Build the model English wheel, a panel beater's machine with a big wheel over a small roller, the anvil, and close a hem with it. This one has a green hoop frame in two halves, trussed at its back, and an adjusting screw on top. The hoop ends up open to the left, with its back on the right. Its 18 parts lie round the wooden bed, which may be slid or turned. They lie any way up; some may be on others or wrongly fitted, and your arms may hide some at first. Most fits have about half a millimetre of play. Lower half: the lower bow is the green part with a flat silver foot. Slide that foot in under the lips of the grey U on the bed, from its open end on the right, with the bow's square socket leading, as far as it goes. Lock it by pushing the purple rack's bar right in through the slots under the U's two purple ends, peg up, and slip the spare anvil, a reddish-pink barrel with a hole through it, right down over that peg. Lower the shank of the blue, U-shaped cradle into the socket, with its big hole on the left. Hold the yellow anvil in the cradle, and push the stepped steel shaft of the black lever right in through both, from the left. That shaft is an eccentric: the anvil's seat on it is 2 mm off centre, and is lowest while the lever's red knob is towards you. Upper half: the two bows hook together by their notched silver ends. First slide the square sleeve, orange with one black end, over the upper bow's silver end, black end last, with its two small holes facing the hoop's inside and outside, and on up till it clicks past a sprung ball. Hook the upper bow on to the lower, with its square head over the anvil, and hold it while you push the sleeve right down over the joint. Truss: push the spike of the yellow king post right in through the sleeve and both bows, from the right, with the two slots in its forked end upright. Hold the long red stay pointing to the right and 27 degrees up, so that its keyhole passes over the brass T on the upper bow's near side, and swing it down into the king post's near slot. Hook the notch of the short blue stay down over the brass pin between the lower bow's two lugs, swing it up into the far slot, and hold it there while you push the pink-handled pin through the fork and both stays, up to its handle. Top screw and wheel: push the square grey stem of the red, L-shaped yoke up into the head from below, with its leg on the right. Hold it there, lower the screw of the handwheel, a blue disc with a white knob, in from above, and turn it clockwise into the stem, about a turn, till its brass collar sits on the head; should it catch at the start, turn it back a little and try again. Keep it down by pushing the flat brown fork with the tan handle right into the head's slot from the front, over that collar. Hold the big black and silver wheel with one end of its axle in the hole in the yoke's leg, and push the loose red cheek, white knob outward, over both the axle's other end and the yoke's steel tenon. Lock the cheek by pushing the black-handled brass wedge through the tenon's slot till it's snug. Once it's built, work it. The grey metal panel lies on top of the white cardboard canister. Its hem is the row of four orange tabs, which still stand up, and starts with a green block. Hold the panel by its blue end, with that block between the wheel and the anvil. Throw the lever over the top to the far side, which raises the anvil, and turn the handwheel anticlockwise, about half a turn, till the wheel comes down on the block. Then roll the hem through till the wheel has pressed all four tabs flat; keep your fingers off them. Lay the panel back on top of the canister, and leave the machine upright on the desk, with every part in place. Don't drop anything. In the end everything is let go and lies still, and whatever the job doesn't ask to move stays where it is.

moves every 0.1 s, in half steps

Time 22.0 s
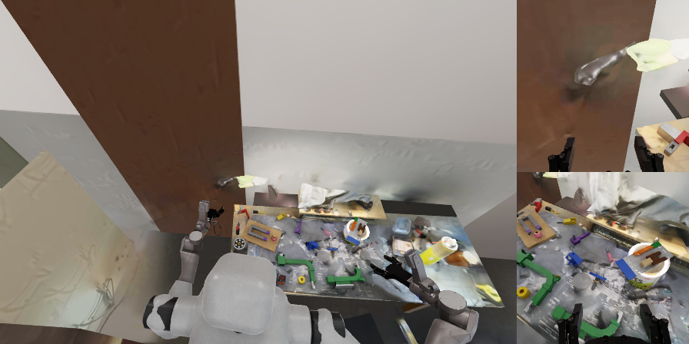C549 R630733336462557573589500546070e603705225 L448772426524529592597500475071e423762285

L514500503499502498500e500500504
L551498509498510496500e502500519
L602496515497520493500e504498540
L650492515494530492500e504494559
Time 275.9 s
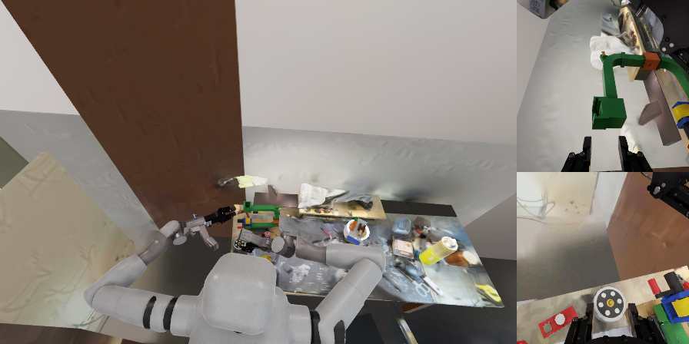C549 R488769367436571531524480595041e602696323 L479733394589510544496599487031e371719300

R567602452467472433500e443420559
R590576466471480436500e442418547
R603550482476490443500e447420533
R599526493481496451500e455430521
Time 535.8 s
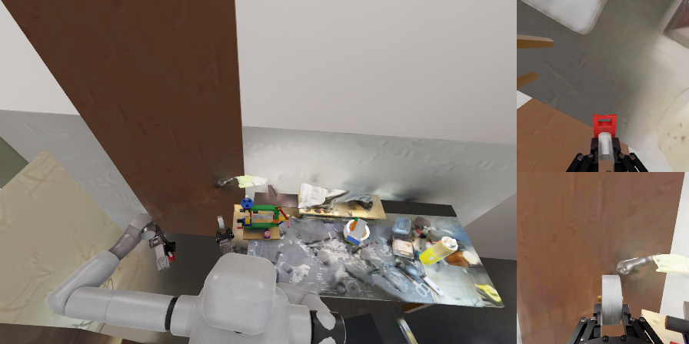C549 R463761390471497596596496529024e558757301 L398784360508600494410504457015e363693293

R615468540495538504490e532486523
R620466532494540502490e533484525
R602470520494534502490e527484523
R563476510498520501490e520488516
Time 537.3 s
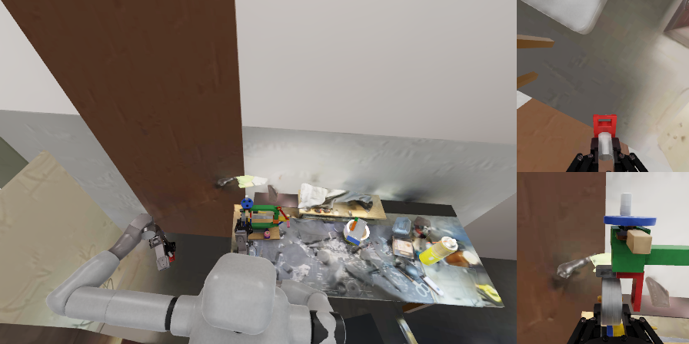C549 R489755396498501600600498502024e564756301 L398784360508600494410504457015e363693293

R511502500
R509498501e496512471
R509498501e493516464
R512504497
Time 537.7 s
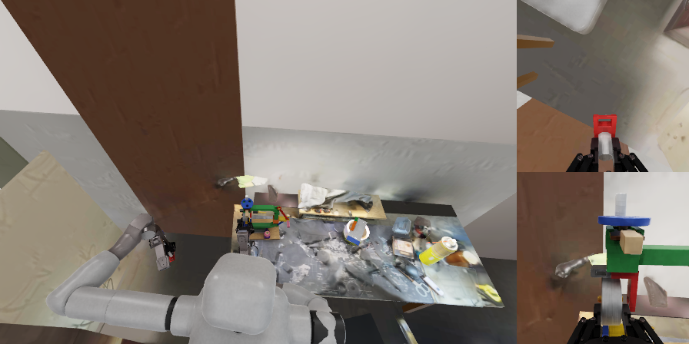C549 R490755396498501600600498502024e564757297 L398784360508600494410504457015e363693293

R508502499
R509500501
R509498501e495510474
R509498501e491512469
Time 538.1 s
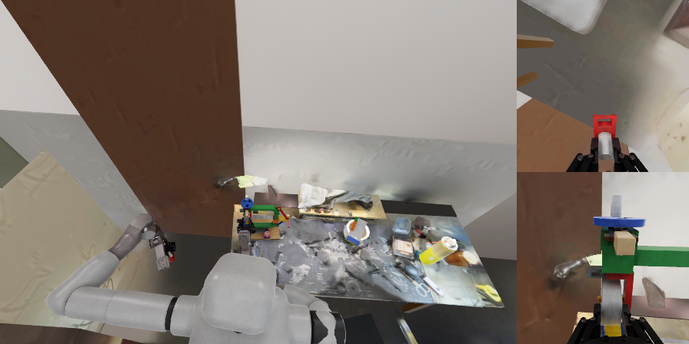C549 R492755396498500600600498502024e564758294 L398784360508600494410504457015e363693293

R511504500
R509502501
R509500501
R507502501
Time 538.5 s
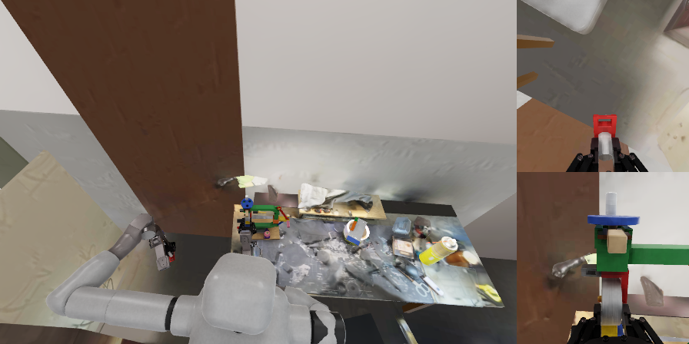C549 R493755396498501600600498502024e564759292 L398784360508600494410504457015e363693293

R503502501e495504487
Re493504488
hold
hold
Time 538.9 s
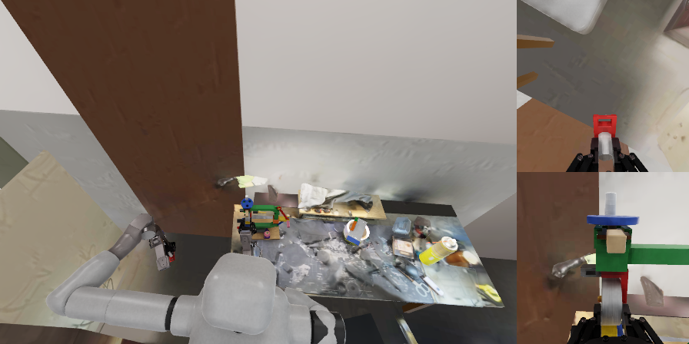C549 R493755396498501600600499502024e564759291 L398784360508600494410504457015e364693293

hold
L506500504499498498490e502502504
L524500511499494492490e502506510
L551498522499488483490e504510520
L574494531496480476490e506516530
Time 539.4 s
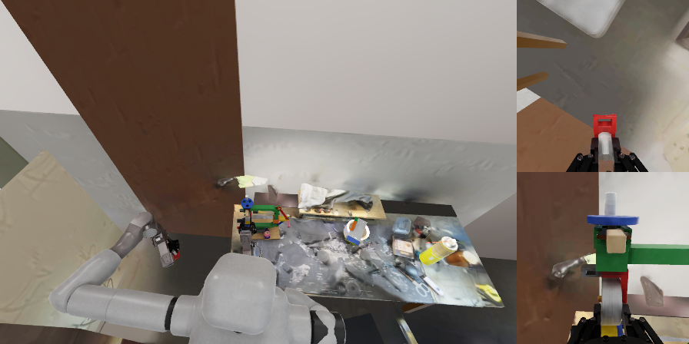C549 R493755396498501600600499502024e564759291 L405784363517598494414512450015e364695295

L593490541493476468490e510522539
L610484549491472463490e513528545
L621476555488466457490e516532548
L629468558485464454490e519534550
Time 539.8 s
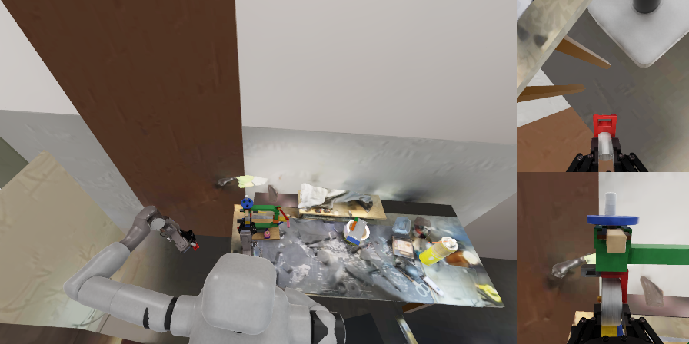C549 R493755396498501600600499502024e564759291 L428779373546588494434529430015e367700304

L630460560480464452490e525538553
L629452563474464450490e529540553
L622446563470464450490e533542551
L614442562467466453490e535542546
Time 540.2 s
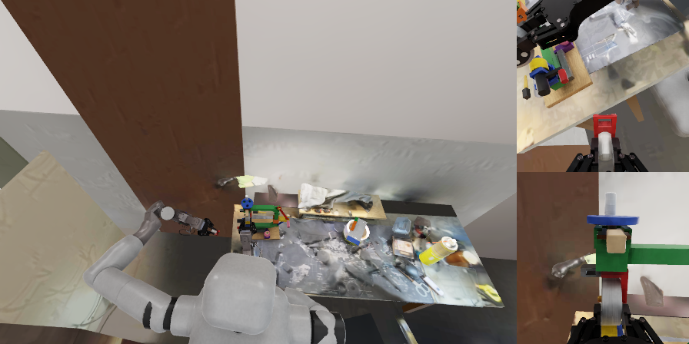C549 R493755396498501600600499502024e564759291 L454768386576564495468531410015e373708314

L603440558465468454490e535540542
L590442553466472456490e535538535
L574450547468476461490e532536530
L561456541470480465490e530532524
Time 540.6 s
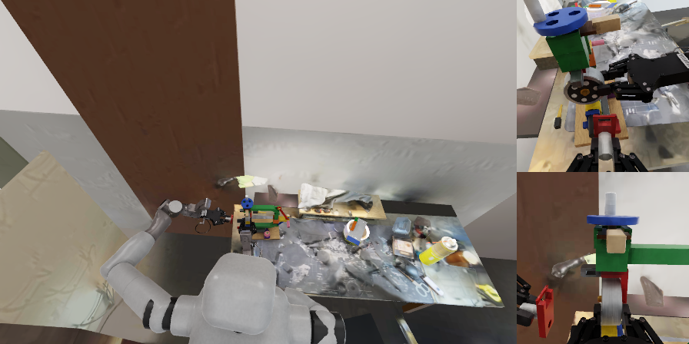C549 R493755396498501600600499502024e564759291 L472756396593537500495512401015e379715321

L546462532473486472490e526526521
L532474523481490480490e520518516
L521482513490494487490e512512508
L509496505496498495490e506506504
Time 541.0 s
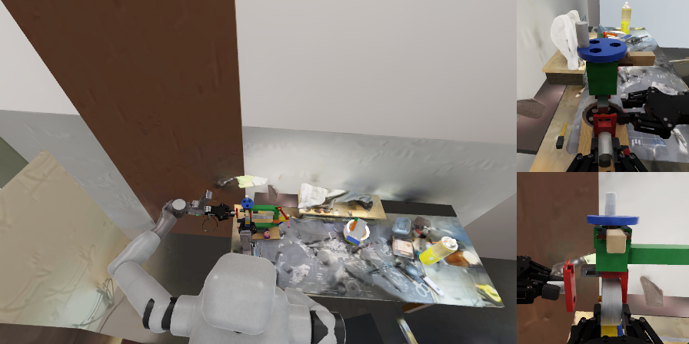C549 R493755396498501600600499502024e564759291 L477751401597525502502501400015e382719323

L505498502
hold
L504496498
L502496499
L502496499
L502496499
L502496499
L502496499
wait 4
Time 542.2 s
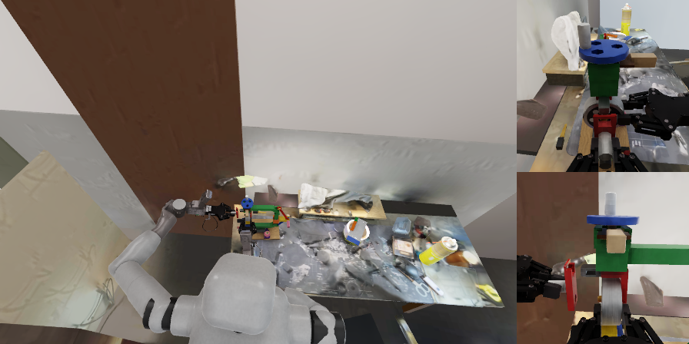C549 R493755396498501600600499502024e564759291 L477751401597525502502500400015e383719324

L504500500500502500490
L507500501498504501490
L509502501
L507504501
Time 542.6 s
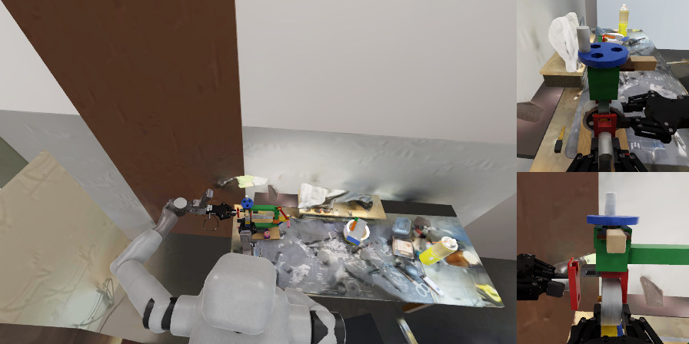C549 R493755396498501600600499502024e564759291 L479751401597525500500500400015e384719325

L509504501
L513504501
L514502498
L514502498
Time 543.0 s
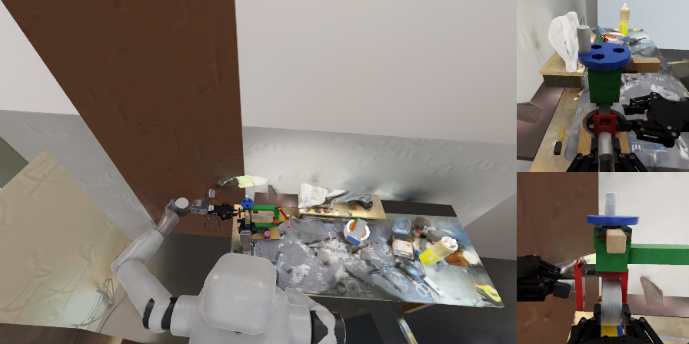C549 R493755396498501600600499502024e564759291 L481751401597525500501499400015e384719326

L514502498
L517500499
L517500499e501492508
L515500500e501490508
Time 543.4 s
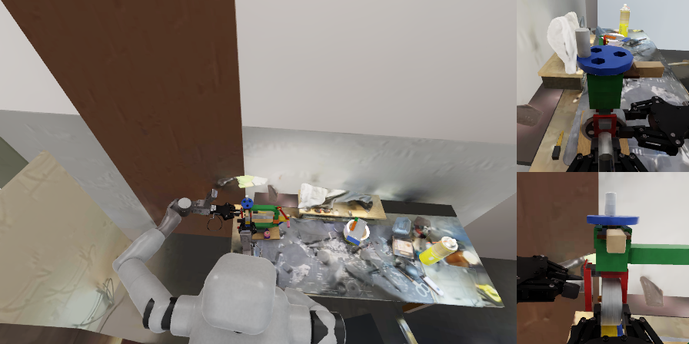C549 R493755396498501600600499502024e564759291 L483751401597525500501499400015e385719327

L513500499
L514500498
L516500497
L516500497
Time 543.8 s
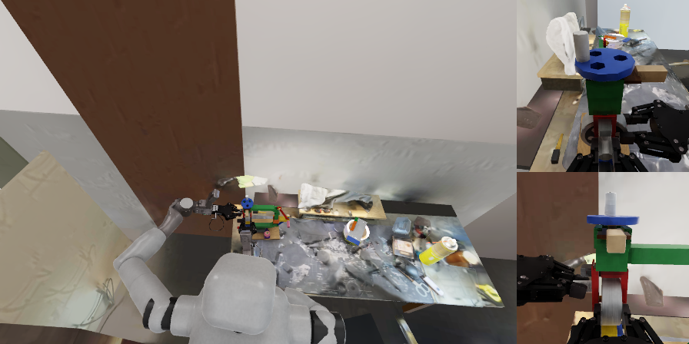C549 R493755396498501600600499502024e564759291 L486751401597525501501499400015e386719327

L510500498
L506500498
L504500498
L504500498
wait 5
R499496498502500499514
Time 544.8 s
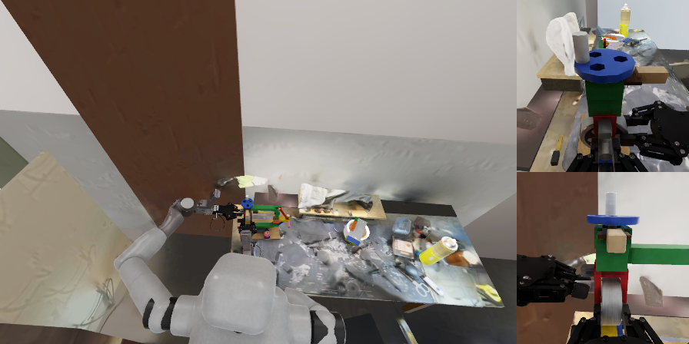C549 R494755396498501600600498502025e564759291 L486751401597525501501499400015e386719328

R497492499
R496490500503500501510
R495490498
R494490496e492506486
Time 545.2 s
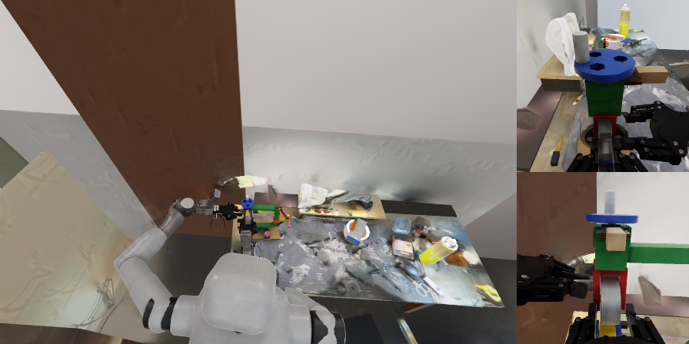C549 R494755396499500600600498501036e564760290 L487751401597525501501499400015e386719328

R494492496e491506484
R496488491
R496480484
R496474480
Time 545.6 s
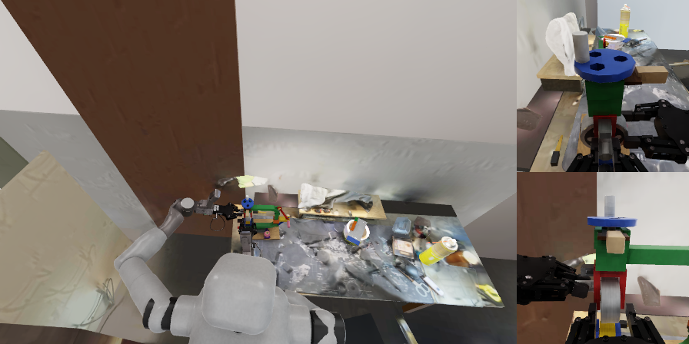C549 R494754394499501600600498501036e563760288 L487751401597525501501499400015e386719328

R496476476
R496474476e498506475
R493474475e495506472
R496484484
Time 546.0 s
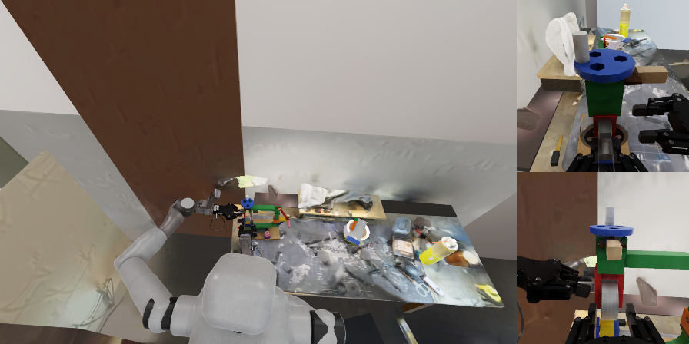C549 R494751390499501600600498501036e563761284 L487751401597525500501499400015e386719328

R496488495
R497490499
R497490499
R497488499
R497488499
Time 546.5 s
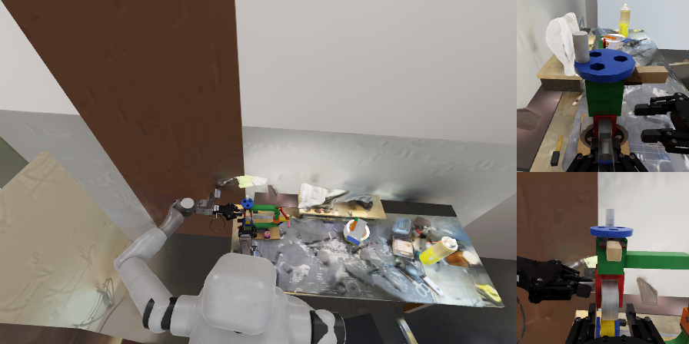C549 R494750389499500600600498501036e563761284 L487751401597525500501499400015e386719328

R498492501
R498494501
R498494501
R497494499
R498494501
R498494501
R498494501
R497494499
R497494499
R498494501
R498494501
R497494499
R497494499
R497494499
R498496501
R498496501
R498496501
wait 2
L500500500500500500514
L498500501
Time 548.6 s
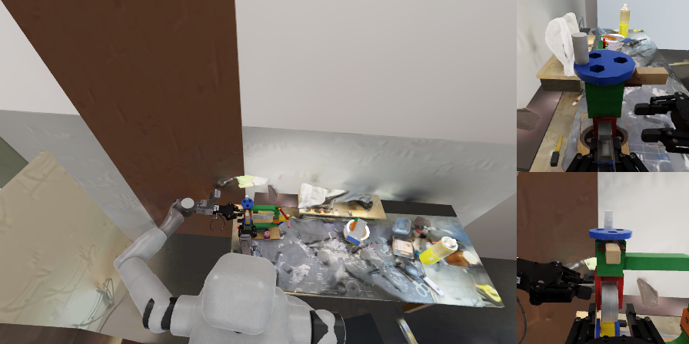C549 R493750389499500600600499501036e563761284 L487751401597525500500499400020e386719328

L496500502500500500509
L491500504
L491500504
L491502504
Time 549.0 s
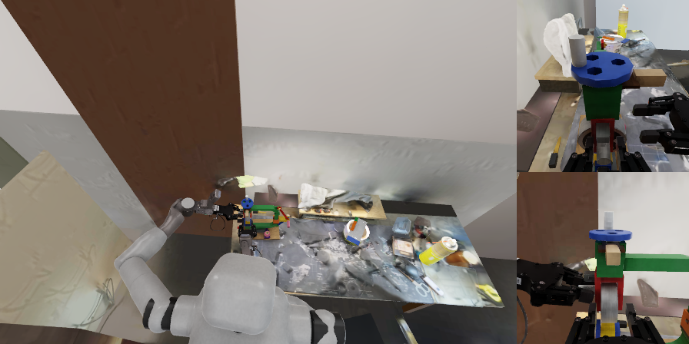C549 R493750389498500600600499502036e563761284 L487751400597525500500499400026e386719328

L482494503
L474488505
L467482505
L466478506
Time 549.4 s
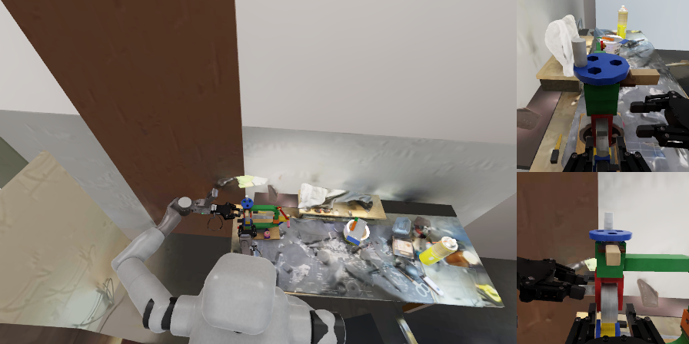C549 R493749389498500600600499502036e563761284 L483749400597525499500499400026e384717327

L464478507
L465478504
L476486504
L487494505
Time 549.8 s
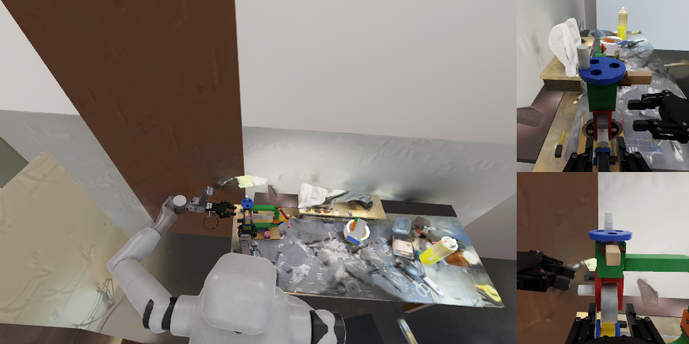C549 R493749389498500600600499502036e563761284 L479746400597525500500499400026e382716325

L493498505
L493498505
L493498505
L493498505
L493498505
L495500504
L496500502
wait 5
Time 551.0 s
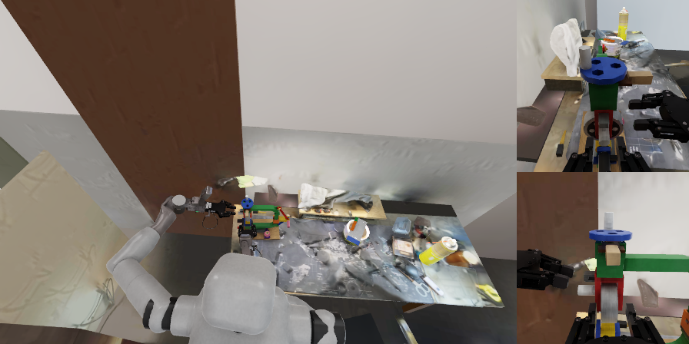C549 R493749389498500600600499502036e564761284 L478745401597525500500500400026e382715325

hold
R512506497502496499500e524496496
R538518492511488500500e572484491
R559530486514482498500e607470487
R555528485510484493500e592470487
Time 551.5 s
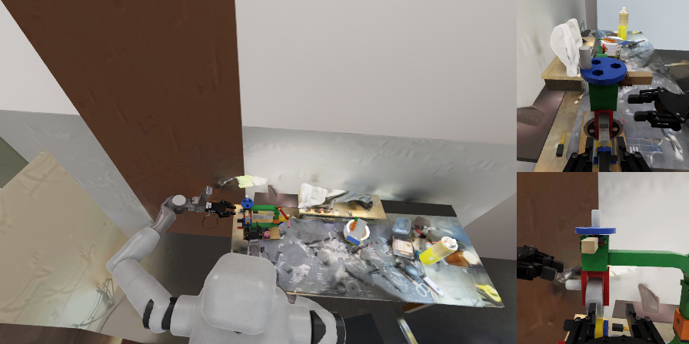C549 R501752388489492599599499511036e575758282 L478745401597525500500500400026e382715325

R527514491505492496500e544484492
R507506497
R499504498
R499506498
R499506498
R499506498
R499506498
R499506498
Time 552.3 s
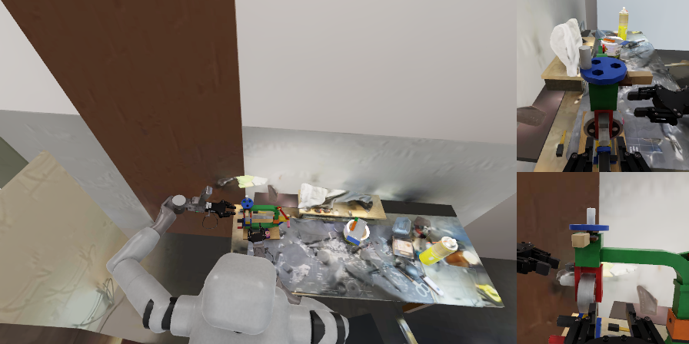C549 R503753387487490599599497513036e580756282 L478745401597525500500500400026e382715325

R499504498
hold
hold
L499504507504496509500
L497508512509494520500
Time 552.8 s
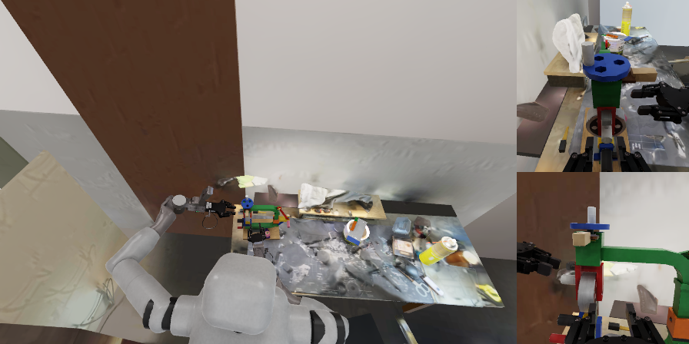C549 R503753387487491599599497513036e580756282 L478746402595530503503501400026e381714325

L494504516515496526500
L490500517519494529500
L486498519520494531500
L487498516522496532500
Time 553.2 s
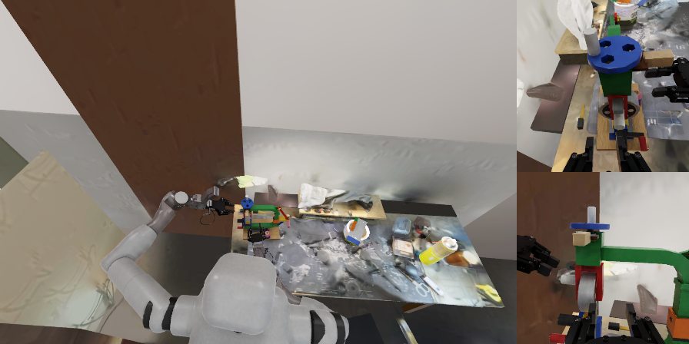C549 R503753387487491599599497513036e580756282 L475748406586549513506515401026e379710324

L487496516523498529500
L486496513523500529500
L487498514525500528500
L488496514526500526500
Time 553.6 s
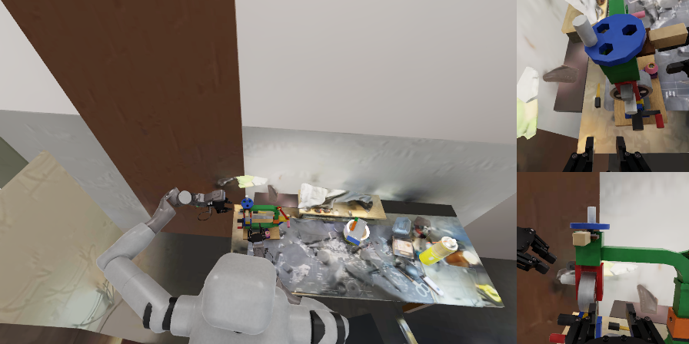C549 R503753387487491599599497513036e580756282 L472748410574563524502533406026e378706324

L489498511526502526500
L489500511526504526500
L492500512528506525500
L492500512528506525500
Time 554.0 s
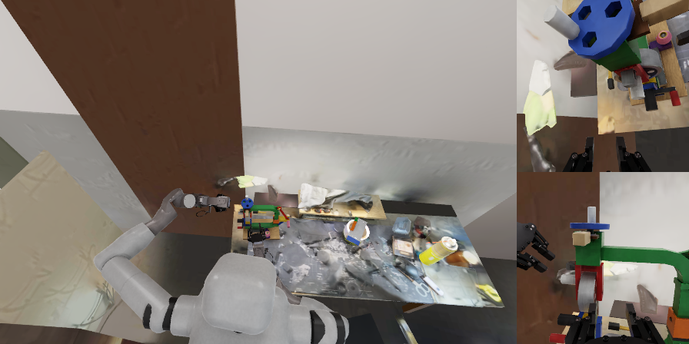C549 R503753387487491599599497513036e580756282 L469748413562570536492551415026e377703323

L493502509529508522500
L495502509529510522500
L497506508526510521500
L499504509528512521500
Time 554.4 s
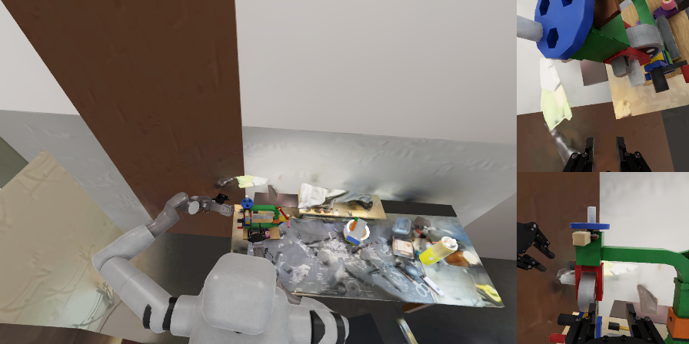C549 R503753387487491599599497513036e580756282 L467749416553570548477566428026e376702323

L499508507528514521500
L501508506528514519500
L501510506528516519504
L502512506528516519500
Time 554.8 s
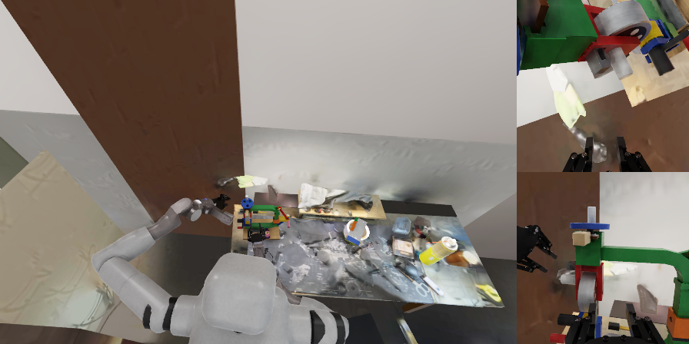C549 R503753387487491599599497513036e580756282 L467749418548566558460575447028e376702322

L502514504525516518500
L505516502525518518500
L504518505525520518500
L507520501523522518500
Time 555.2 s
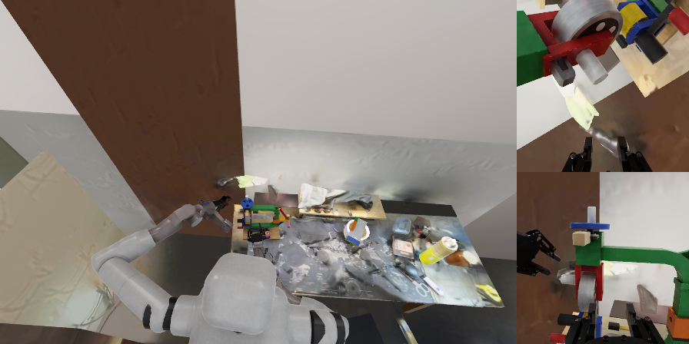C549 R503753387487491599599497513036e580756282 L468751419549560564445577470029e376702322

L504522505523522518500
L505522507522522517500
L507524506522522517500
L510524504522524517500
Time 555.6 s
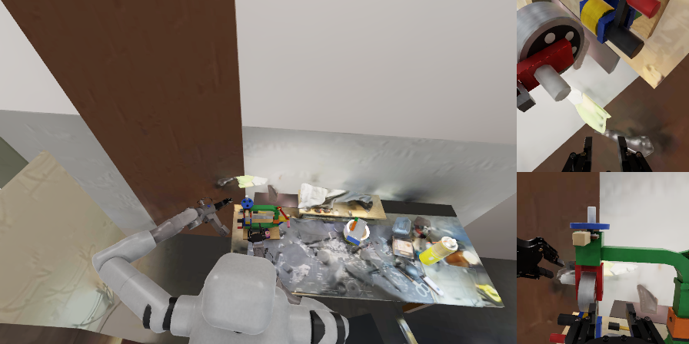C549 R503753387487491599599497513036e580756282 L470754421552554566432573494029e376703322

L510526504520524516500
L511526506520524516500
L511526506519526518500
L513528505519526518500
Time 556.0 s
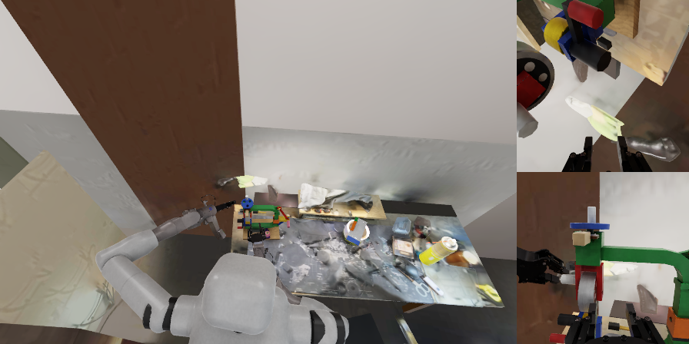C549 R503753387487491599599497513036e580756282 L473758422559550563425564519029e378704324

L514524507518526516500
L516526506516528517500
L517526508516528517500
L517526508516528517500
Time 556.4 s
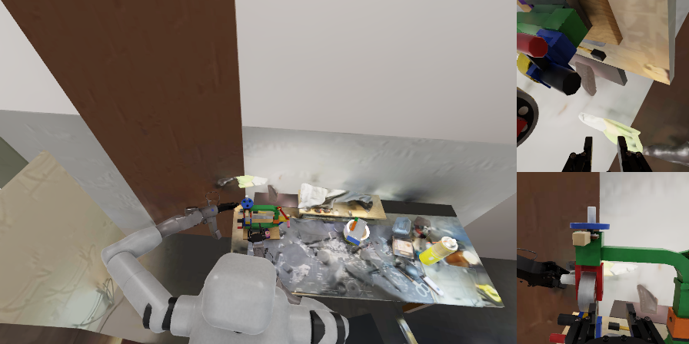C549 R503753387487491599599497513036e580756282 L477763422566549557425551543029e381704328

L518528507515528520505
L519528509515528520505
L522528510512528519500
L520530511510528519500
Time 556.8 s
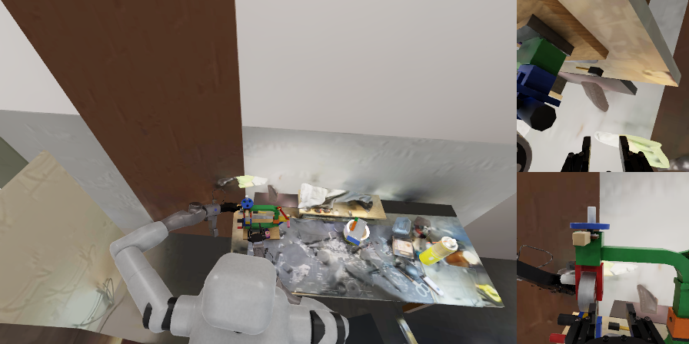C549 R503753387487491599599497513036e580756282 L482769423570553547431536563033e387704334

L522530510511528521500
L524530510511528521500
L525532509511528521500
L526532511510528524500
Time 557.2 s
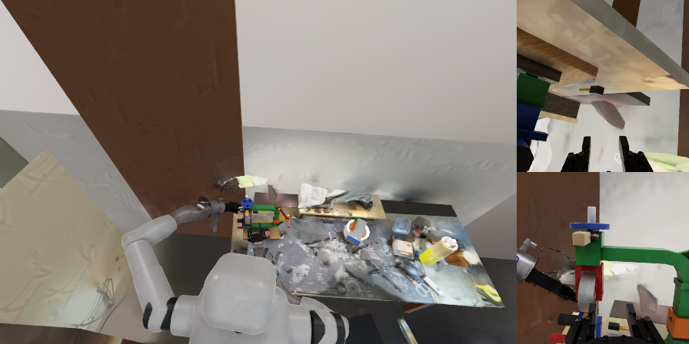C549 R503753387487491599599497513036e580756282 L487775424571560536442520579033e395703341

L528534510508528525500
L527532512508528523500
L515520509504516514500
L511516511504512514500
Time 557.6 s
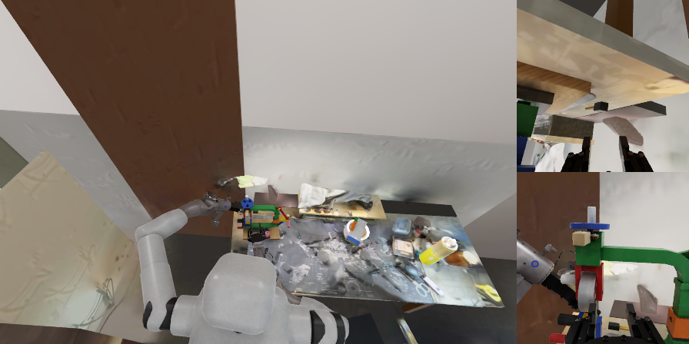C549 R503753387487491599599497513036e580756282 L492781425568568527454510588033e406702347

L512522508504514516500
L517520508504514514500
L510516509505510511500
L508510509504508509500
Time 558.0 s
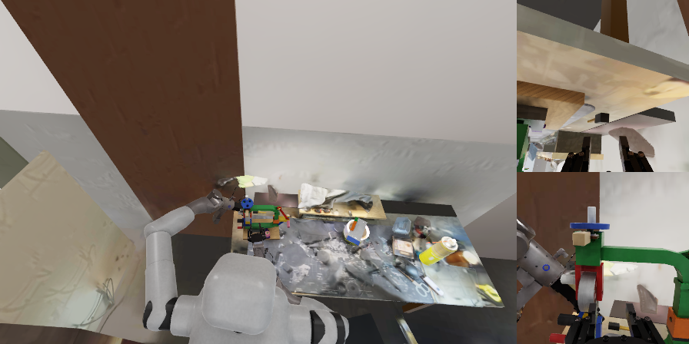C549 R503753387487491599599497513036e580756282 L495785425564573523462505592033e413702350

L507510506501508508500
L508510508501508508500
L506510508504506509500
L508510508504506509500
